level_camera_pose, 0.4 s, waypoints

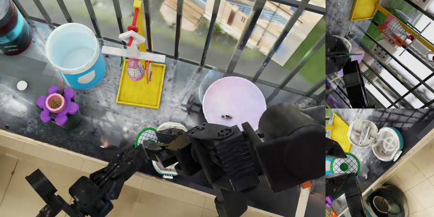R -16 748 153, -52 80 28, -76 -29 -58, 29. L -53 770 137, 68 12 72, 61 -64 -47, 3. Camera 891, 0 96 29, 100 0 0
R496687288448580528424471442029 L487693284568512572561436453003

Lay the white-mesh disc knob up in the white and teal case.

R495688288448580528424471442029 L487693284568512572561436453000
